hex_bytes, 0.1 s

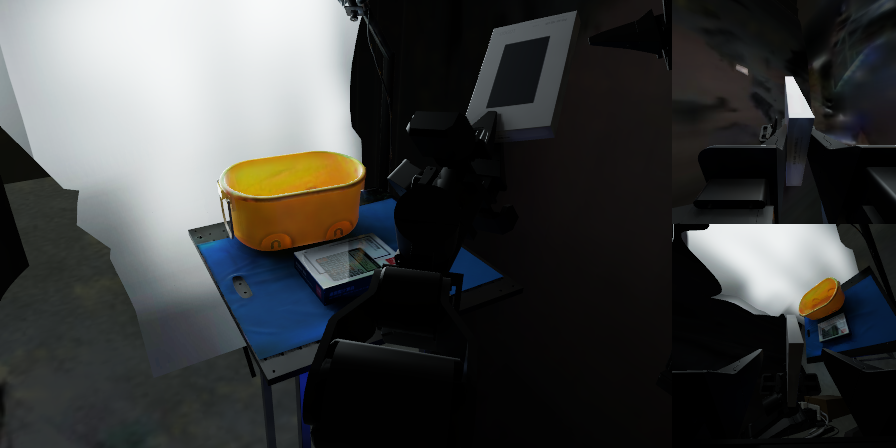R 296 71 632, -85 39 36, 51 80 33, 69. L 177 184 567, 48 -59 65, -52 -79 -33, 13. Camera 556, 0 48 88, 100 0 0

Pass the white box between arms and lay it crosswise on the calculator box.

80080080080080080030C8557CD815819849809FFF
